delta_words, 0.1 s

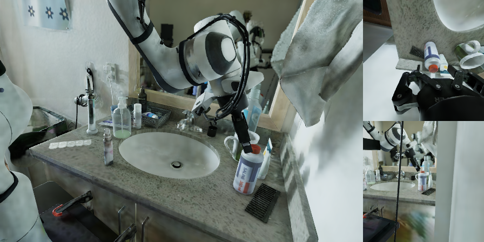R 215 254 471, 45 88 -10, 20 1 98, 87. Camera 409, 4 39 92, 100 -10 0

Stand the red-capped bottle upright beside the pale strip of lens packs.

R right 18 down 37 near 1 tipaway 1 open 1
